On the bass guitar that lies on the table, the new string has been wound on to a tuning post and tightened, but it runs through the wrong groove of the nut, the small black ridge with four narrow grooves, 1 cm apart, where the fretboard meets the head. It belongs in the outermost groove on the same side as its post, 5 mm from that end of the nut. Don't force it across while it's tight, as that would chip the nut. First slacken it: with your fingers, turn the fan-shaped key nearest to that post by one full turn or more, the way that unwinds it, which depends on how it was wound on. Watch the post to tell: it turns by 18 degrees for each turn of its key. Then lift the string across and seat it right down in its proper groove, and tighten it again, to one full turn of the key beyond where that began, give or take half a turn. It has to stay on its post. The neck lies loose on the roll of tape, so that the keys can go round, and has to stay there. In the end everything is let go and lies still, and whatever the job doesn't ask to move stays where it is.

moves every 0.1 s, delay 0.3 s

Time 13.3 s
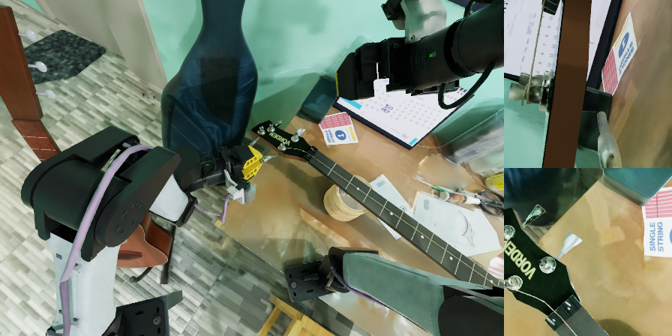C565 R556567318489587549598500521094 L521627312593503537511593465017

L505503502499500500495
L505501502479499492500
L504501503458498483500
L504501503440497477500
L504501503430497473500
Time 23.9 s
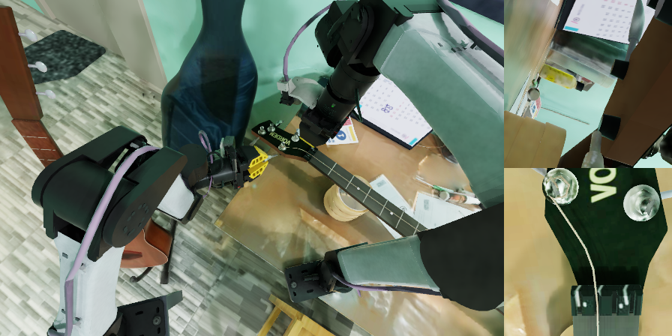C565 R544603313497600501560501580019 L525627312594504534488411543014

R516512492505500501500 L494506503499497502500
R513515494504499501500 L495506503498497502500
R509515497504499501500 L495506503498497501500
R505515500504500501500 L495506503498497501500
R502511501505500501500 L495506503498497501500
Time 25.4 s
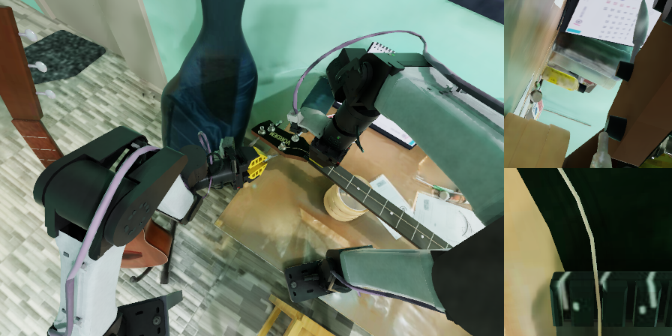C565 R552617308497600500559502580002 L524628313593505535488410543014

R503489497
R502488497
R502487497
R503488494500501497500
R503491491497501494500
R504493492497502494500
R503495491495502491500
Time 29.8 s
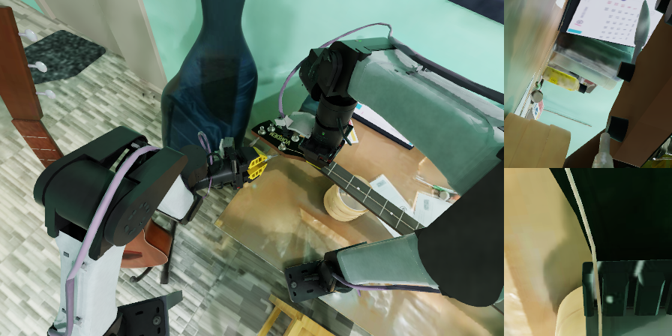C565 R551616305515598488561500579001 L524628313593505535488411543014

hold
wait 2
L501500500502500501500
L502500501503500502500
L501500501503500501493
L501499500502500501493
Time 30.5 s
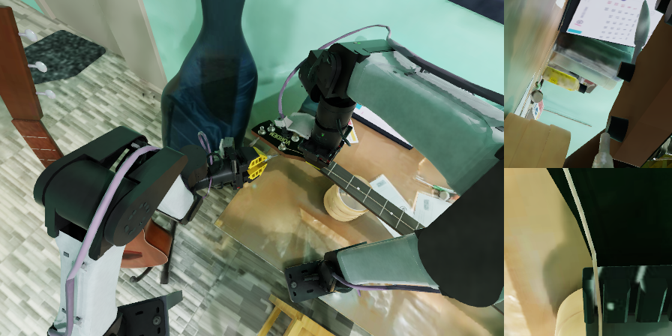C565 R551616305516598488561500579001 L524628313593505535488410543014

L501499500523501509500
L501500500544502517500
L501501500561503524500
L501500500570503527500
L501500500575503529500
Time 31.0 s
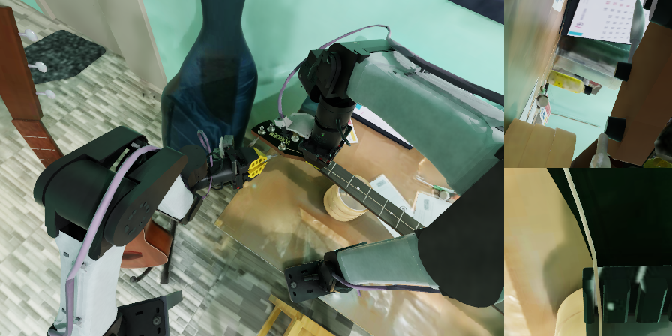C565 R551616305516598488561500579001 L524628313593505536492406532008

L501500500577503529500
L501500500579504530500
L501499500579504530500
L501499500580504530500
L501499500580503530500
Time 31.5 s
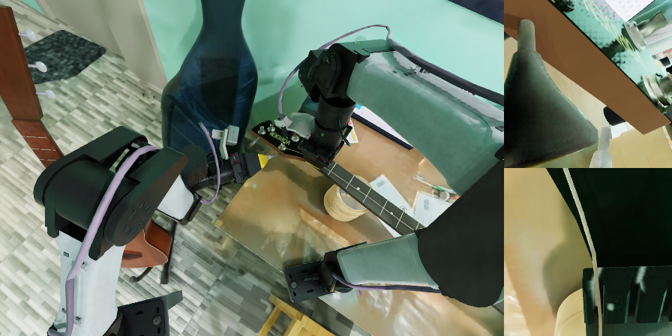C565 R551616305516598488561500579001 L524628313593505536523415453008

L501499500580503530500
L501499500580504530500
L501498499580504530500
L502498499580504530500
L502499499580504530500
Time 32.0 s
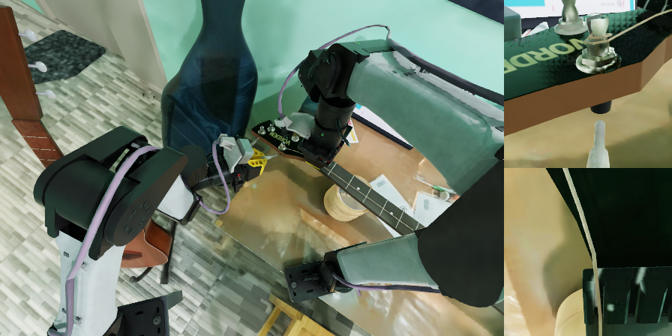C565 R551616305516598488561500579001 L524628313593505537537499407008

L502499499580504530500
L502499498579504530500
L502499498579504530500
L501499498557503522513
L501499498536502514513
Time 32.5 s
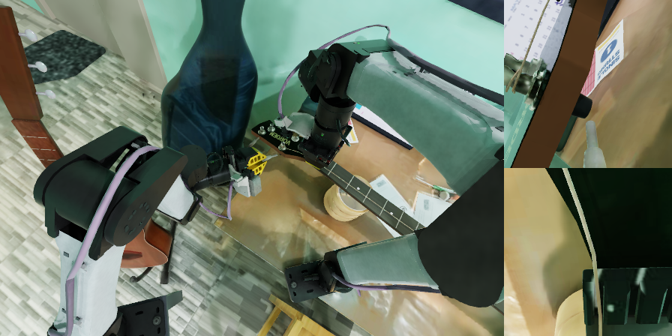C565 R551616305515598488561500579001 L524628313593505537516585450008

L498499496517502507508
L495499496508501503500
L495498496504501501500
L494495497497501498500
L494493496492502495500
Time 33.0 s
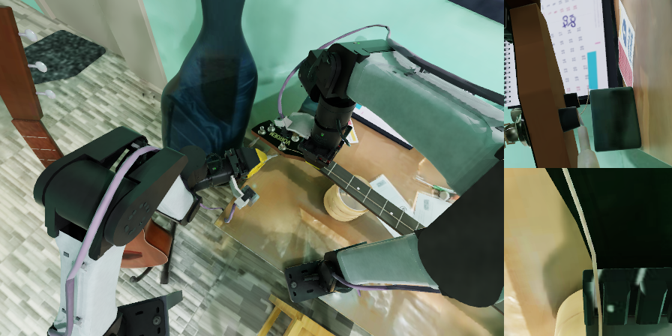C565 R551616305515598488561500579001 L524629313593505537494600503020

L493493495487502493500
L495492495468501486500
L499491496450500479500
L502490497437499473500
L502489498430498470500
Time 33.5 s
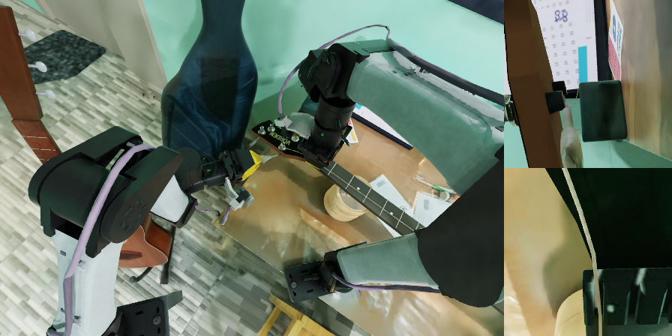C565 R551616305515598488561500579001 L520630312592506538494600499020

L502489498426498469500
L502489498424498469500
L502489498423498468500
L502489498423498468500
L502489498423498468500
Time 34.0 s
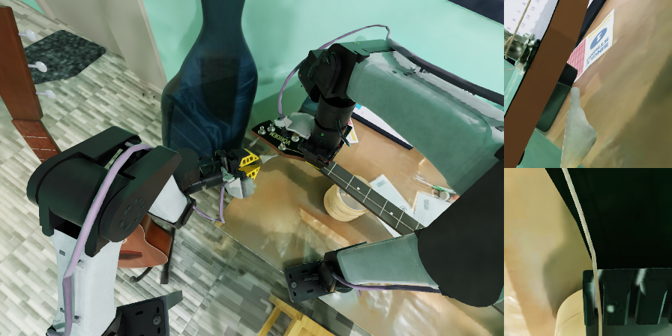C565 R551616305515598488561500579001 L520631311592507538523568431020

L502489498423498468500
L502489499423498468500
L502489499423498468500
L502489499423498468500
L502489499423497468500
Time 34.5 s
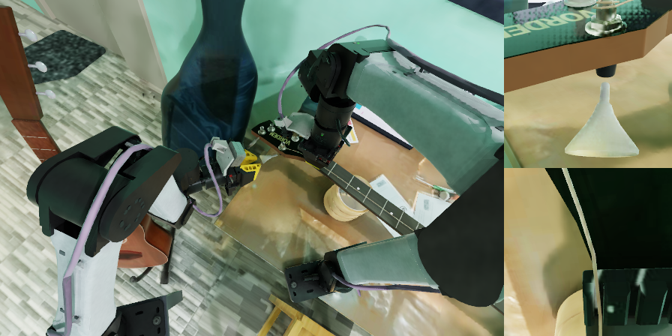C565 R551616305515598488561500579001 L519631311592507538538486409020

L502489499423497469500
L502489499424497469500
L501490500445499477500
L502489500466500485500
L502489500483501491500
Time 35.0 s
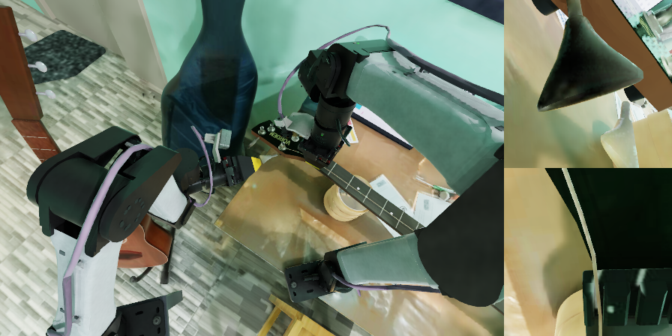C565 R551616305515598488561500579001 L520631311593507537518406473020

L502490500492501494500
L502490500496501496500
L502489500499501497500
L502490500
L502490500502501498500
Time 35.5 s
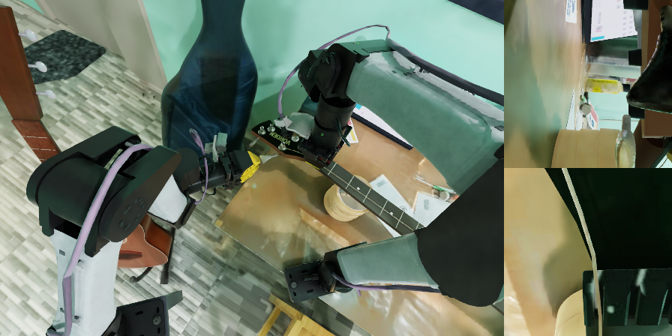C565 R551616305515598488561500579001 L519631311593507537503401511020

L501490500503501499500
L501491501503501499500
L501493501503500500500
L500498501
hold
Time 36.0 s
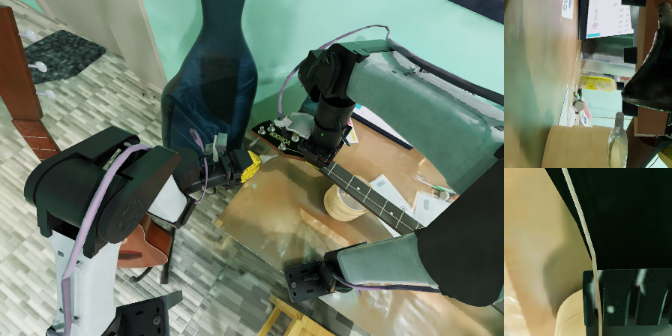C565 R551616305515598488561500579001 L520629311593506536502401513020

hold
hold
L505501503500500500500
L510501505499500499500
L513502506498500499494
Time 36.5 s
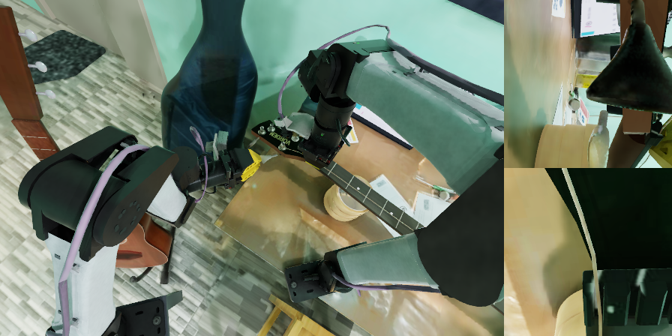C565 R551616305515598488561500579001 L520628311593505536501401512020

L514506505497499500494
L512507502497499500494
L509505501
L505504501499500499493
L504503501499500499494
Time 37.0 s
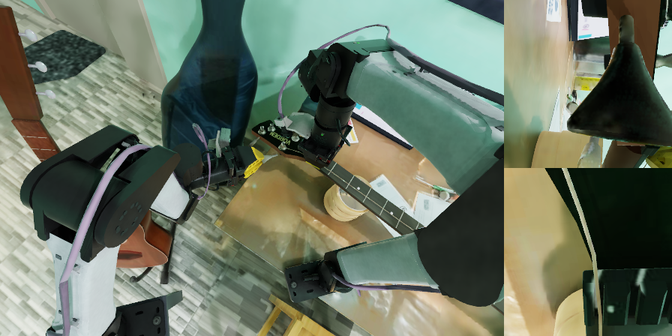C565 R551616305516598488561500580001 L521627313593505536501401511015

L504501501520501506500
L504500501540502514500
L504500501557503520500
L504500501566503524500
L504500501571504525500
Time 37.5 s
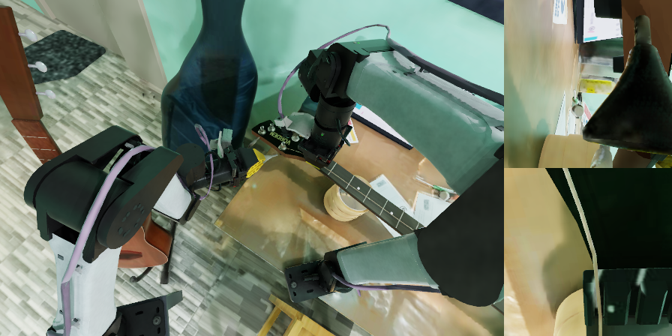C565 R551616305516598488561500580001 L523628313593506536505400506007

L503501501573504526500
L504501501574504527500
L503501501575503527500
L503501501575503527500
L503501501575503527500
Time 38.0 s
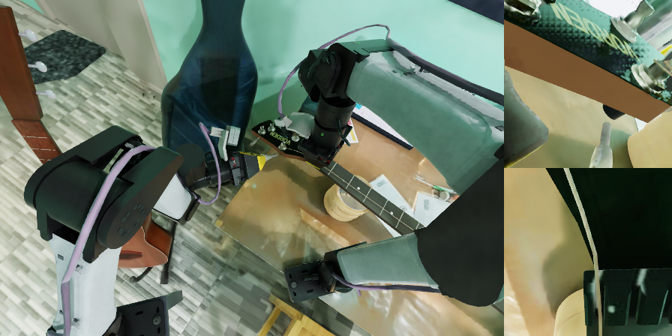C565 R551616305516598488561500580001 L523628313593506537530428437007

L503501501575504527500
L503501500575504527500
L503501500575503527500
L503501501575503527500
L503501501574503527500
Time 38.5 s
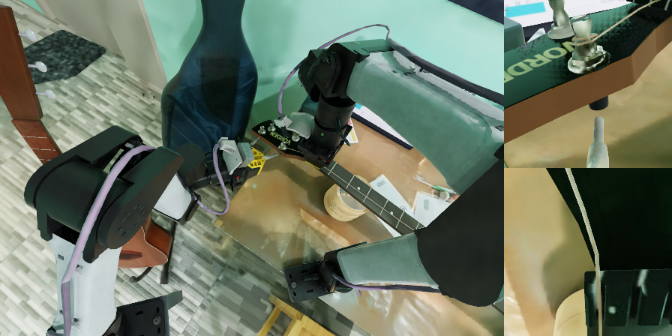C565 R551616305516598488561500579001 L523628313593506536536512407007

L503501501574503527500
L503501501574503527500
L503501501574503527500
R500500499499500500514 L502501501554502519514
R500500499499500500511 L502501500534501512514
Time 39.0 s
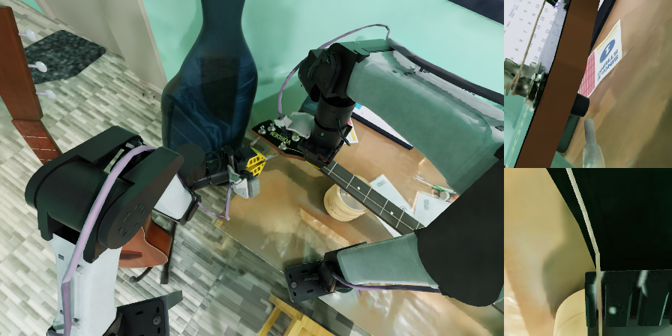C565 R551616305516598488561500579001 L523628312593506536516582445007

R499496499501500502508 L498502499517500506509
R498493503505500505500 L493506497507500504500
R497488504506500506500 L489506495495499499500
R497483504507499507500 L486505493486499496500
R495478506508499507505 L488505494464498488500
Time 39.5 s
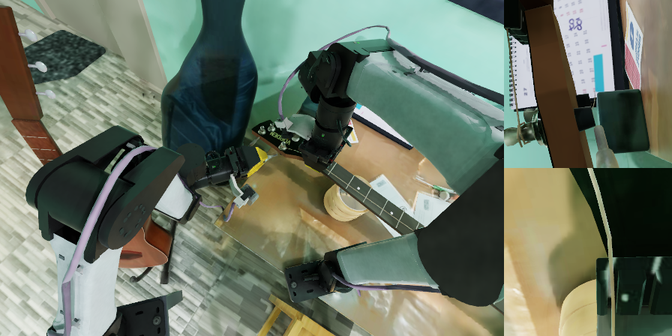C565 R551616304516598486561502579012 L524627313593504536494600504021

R493475508509499507505 L491505495445498481500
R490473512509499506506 L496505495431498475500
R488473513508499506500 L497505495424498473500
R485473516507499506505 L497506495420498472500
R484475517506500506500 L497505495419498471500
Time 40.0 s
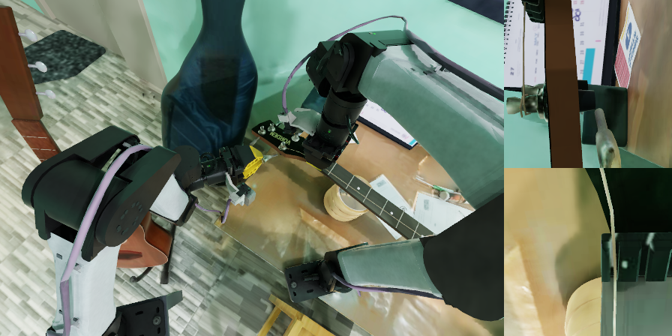C565 R550611304510599489561502579016 L521627312593503537506597478021

R481479518505500506500 L498505495418498471500
R481484517504500506500 L498504495422499472500
R485489513504500505500 L498504495439499478500
R486490512504500504500 L498504495444499481500
R487491512504500504500 L498504496449499482500
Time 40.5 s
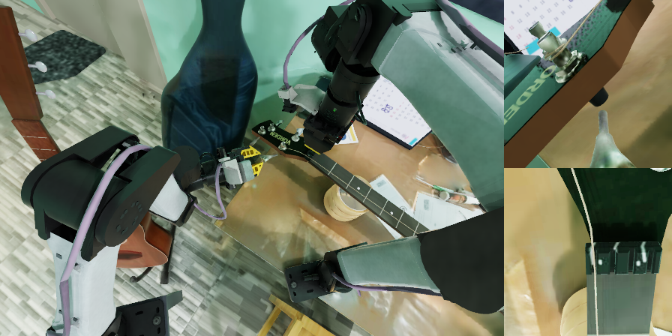C565 R546601310505600496560500580022 L521627312593504538533538414021

R486492513504500504500 L498504496452499484500
R488494512504501504500 L497504496459499486500
R489494512504501504500 L498504496459500486500
R489494512505501504500 L498504496458499486500
R488493513505500504500 L497504497455499485500
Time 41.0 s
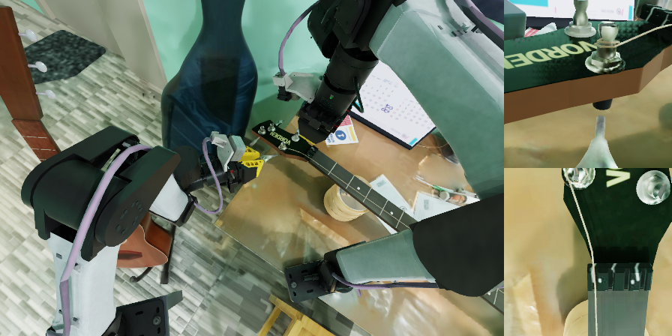C565 R543598312502600497560501580022 L521627312593504537537479410021

R489494512505500504500 L497505497460499487500
R491495512505500504500 L497505497449499483500
R493497510504500503500 L497505497439499479500
R494498509504500503500 L497505497429498475500
R494498509504500502500 L497505497424498473500
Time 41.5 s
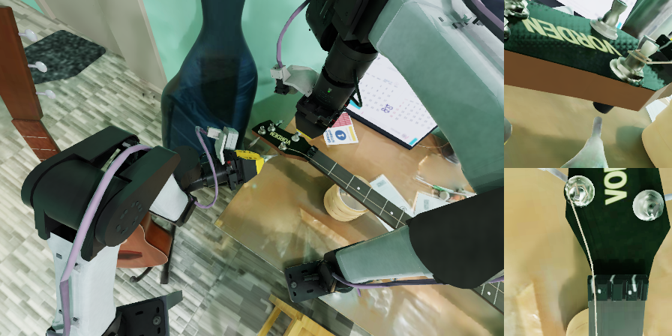C565 R540596314499600499560501580022 L521627312593504537529432433021

R495498509504500502500 L497505498442498480500
R495498509504500502500 L497505498462499488500
R495498509504500502500 L497505498479500494500
R496499508503500502500 L497505498488500497500
R497500506 L497505498492500499500
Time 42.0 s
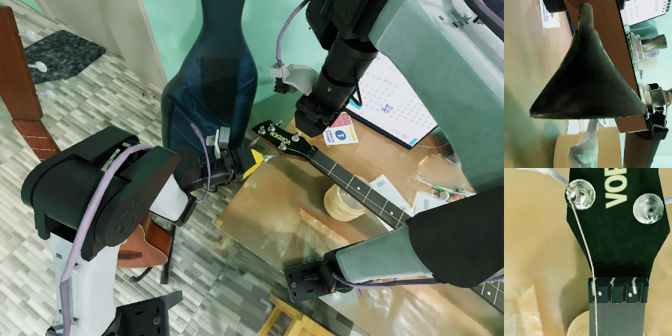C565 R540596314499600499560502580022 L521627312593504536505400496021

R498500503 L497505498494500500500
L497505498496500500500
L498505497497500501500
L499505497
L499504498
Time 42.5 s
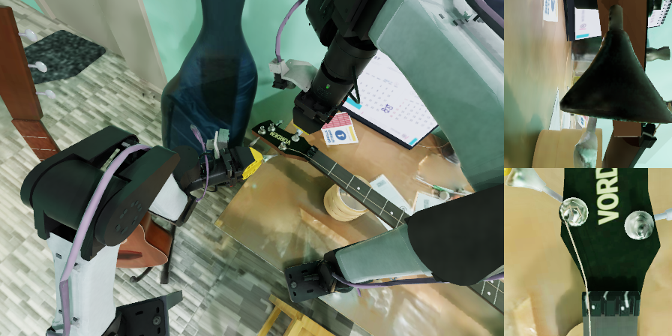C565 R539596316497600502560501580022 L520627312593504536501400509021

L500502499
hold
hold
hold
hold
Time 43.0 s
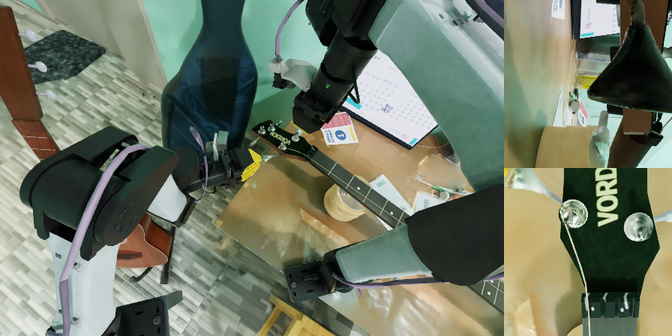C565 R539596316497600502560500580022 L520628311593505536501401511021

hold
L505499502500500500500
L511499504499500499500
L514499506499500499494
L515498508500499499494
L511501507499499499493
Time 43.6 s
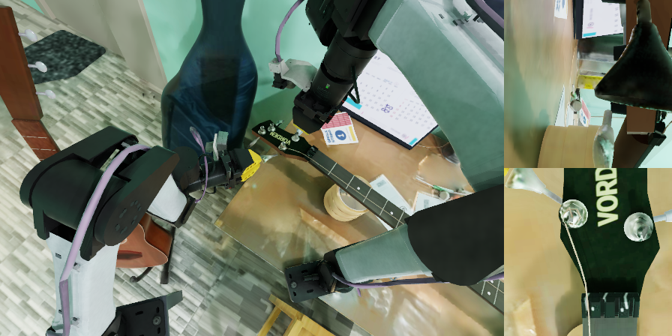C565 R539596316497600502560500580022 L520629311593506536502401512021

L506503505
L503504505498498499493
L502503505498498499495
L502501505519499506500
L502501505540500513500
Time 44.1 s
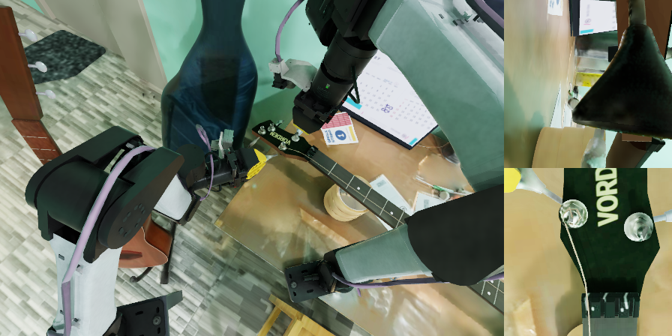C565 R539596316497600502560500580022 L523628312594505534502401511012

L502501505557501520500
L502500505567501523500
L502499505572502525500
L502499505574502526500
L502498504576502526500
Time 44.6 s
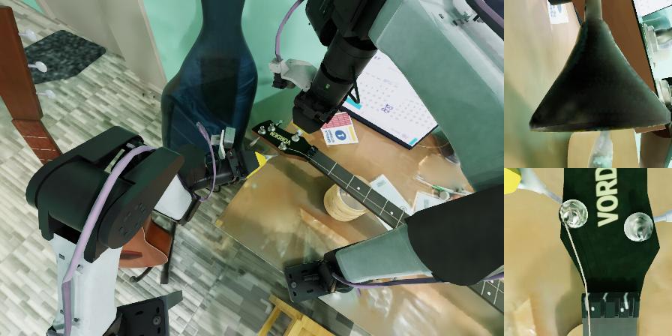C565 R539596316497600502560500580022 L523629312594506535514403481007

L502497504576503526500
L503497503577503526500
L503496503577503526500
L503496503577504526500
L503496502577504526500
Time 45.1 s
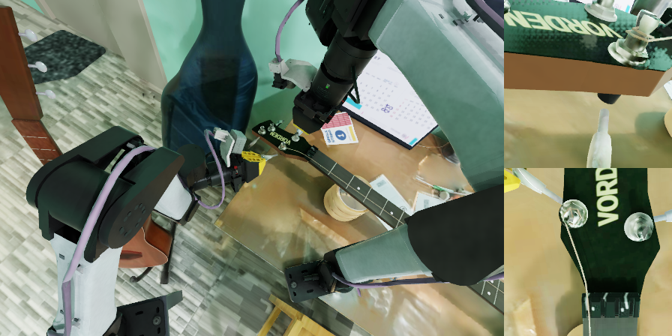C565 R539596316497600502560501580022 L523629312593507536536457417007

L503496501577504526500
L504496501577505527500
L504496500577505527500
L504496499576506527500
L505497499575506527500
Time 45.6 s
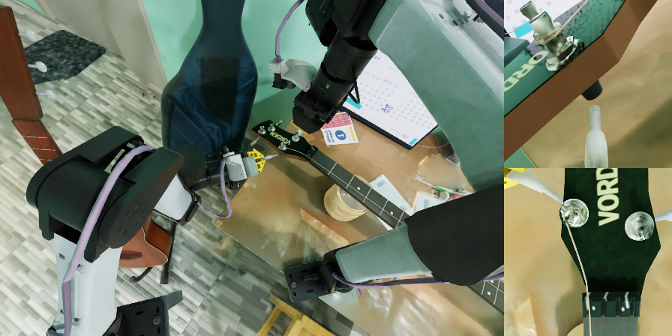C565 R539596316497600502560501580022 L523629313592507538531546417007

L505498498575506527500
L504498498554505519514
L504499497534504512514
L501500496518503506509
L498501495509503503500
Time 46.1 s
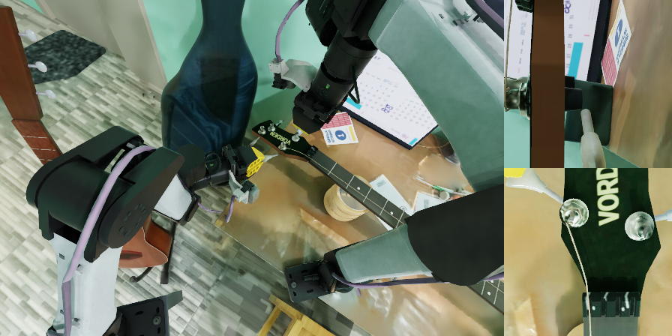C565 R539596316497600502560501580022 L522628313592506539501599483009

L497501494504502501500
L495502493496502498500
L493502493490501496500
L491501494485501494500
L492501496466500487500
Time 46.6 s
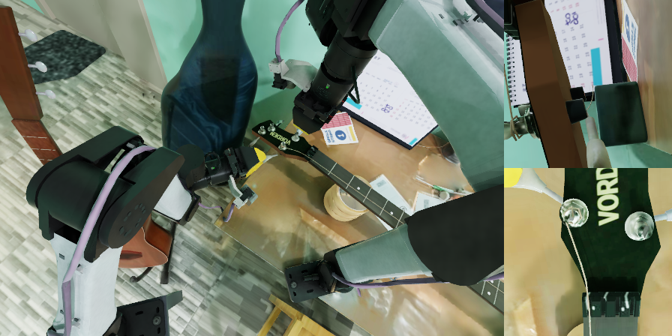C565 R539596316497600502560501580022 L523628313592505538493600506020

L495500496449499480500
L498499497435498475500
L499500496427498472500
L499499497424498471500
L499499497422498470500
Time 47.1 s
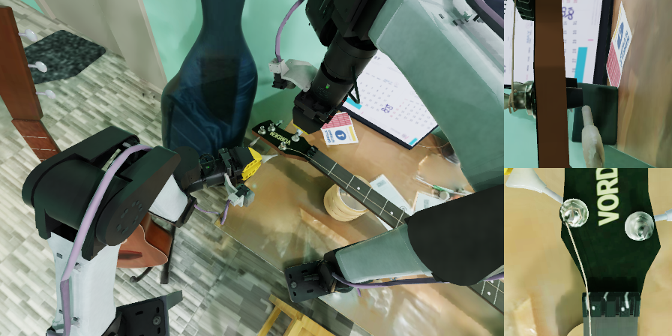C565 R539596316497600502560501580022 L520628312593505537505597475020

L499499497421498470500
L499499498420498470500
L499499498420497470500
L499499498420497470500
L499499499420497470500
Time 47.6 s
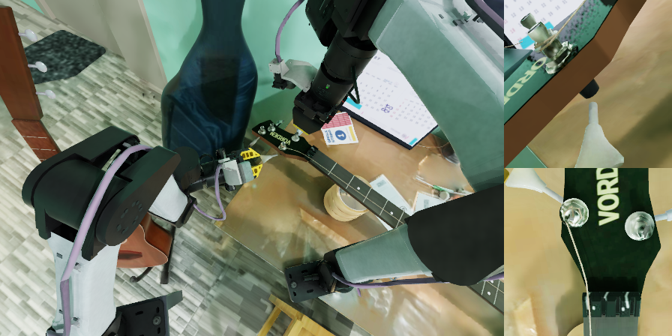C565 R539596316497600502560501580022 L520628312593505537533536413020

L499499499420497470500
L499499499421497470500
L499499499421497470500
L499499499421497470500
L498499499421497470500
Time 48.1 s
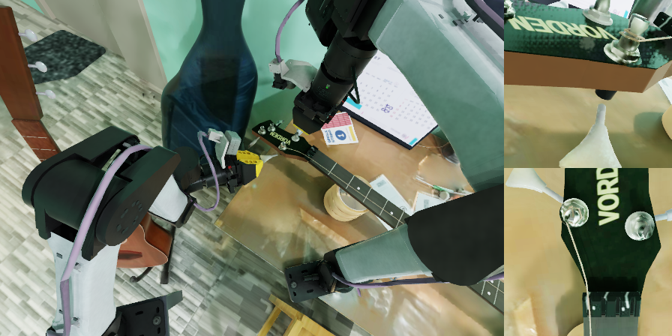C565 R539596316497600502560501580022 L520628312593505537533441426020

L499499499442498478500
L498500499464499486500
L498500499481500493500
L499500499490500496500
L499500499495500498500
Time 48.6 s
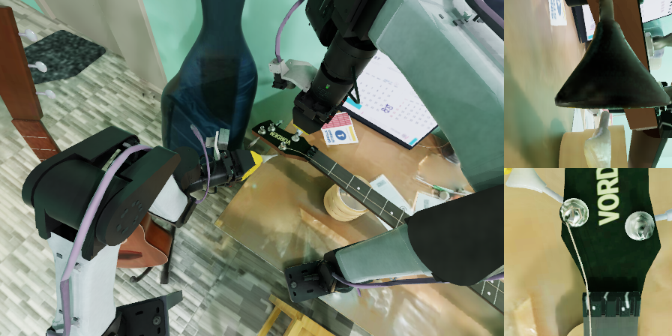C565 R539596316497600502560501580022 L520628312593505536506400498020

L499500499497500499500
hold
hold
hold
hold
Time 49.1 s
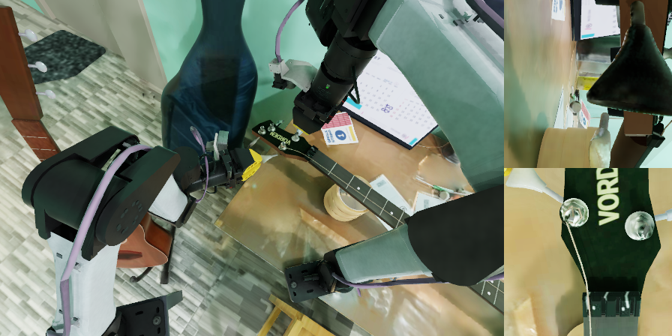C565 R539596316497600502560501580022 L520628312593505536501401511020

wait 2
L504499502500500500500
L507499503
L509499504499500499500
L508499505
L510500506499500500494
L511502505499500500494
L512503506
L509504504
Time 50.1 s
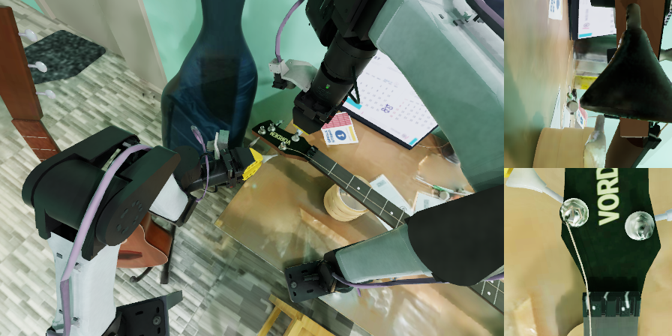C565 R539596316497600502560501580022 L521628312593505536501401511019

L507504504
L505504503499499500492
L504504503499499500492
L504502503520499507500
L504501504541500514500
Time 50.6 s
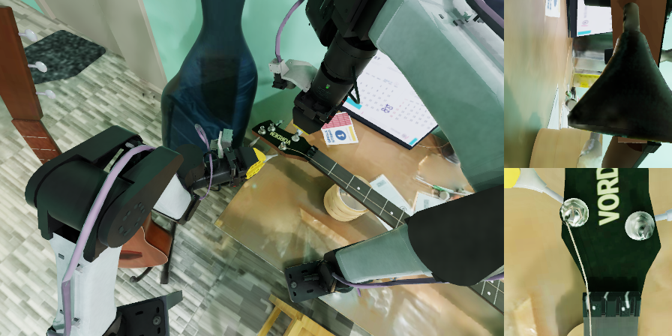C565 R539596316497600502560501580022 L523628312594505535501401512013

L504500504559501521500
L504500503568502524500
L504500503573502526500
L504499503576502527500
L504499503577503527500
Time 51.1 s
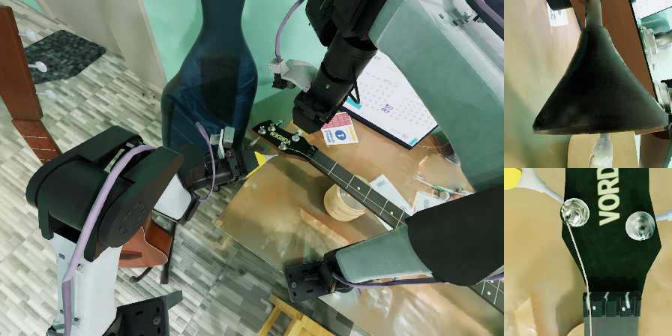C565 R539596316497600502560501580022 L523628312593506535514403480007

L504499503578503528500
L504498502578503528500
L504498502578503528500
L504498502578504528500
L504498501578504528500
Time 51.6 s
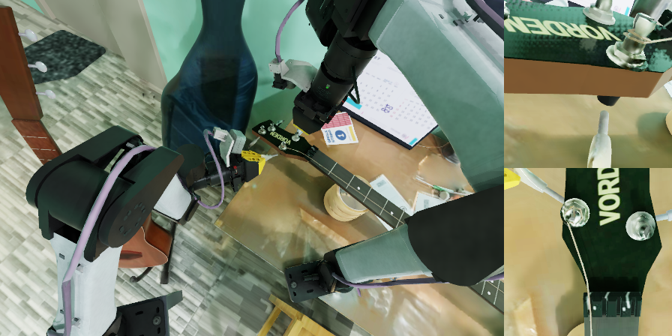C565 R539596316497600502560501580022 L523629313593507536534450420007

L504497501578504528500
L504497501578504527500
L505498500577504528500
L505498500577504528500
L505498500577504528500
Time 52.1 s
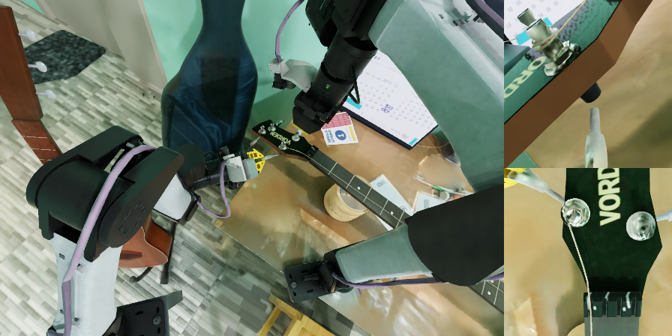C565 R539596316497600502560501580022 L522629313593506537529551419007

L505499499576504528500
L505499499556504520500
L505500499535503512500
L505500499519502506500
L505500499510502503500
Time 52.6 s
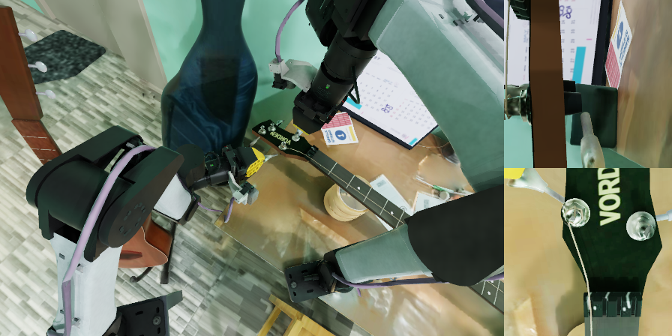C565 R539596316497600502560501580022 L522628313592505538499599489007

L505500499506501502500
L505500499504501501500
L505501499
L505501499
L505500499
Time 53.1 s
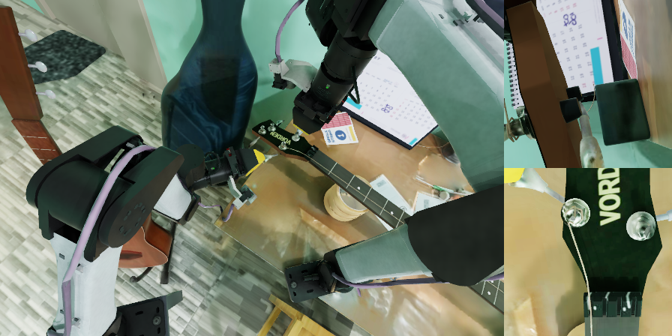C565 R539596316497600502560501580022 L522628313592505538490599511007

L504501499
L504501498
L503501498498501499514
L503501498498501499514
L496502496498501500511
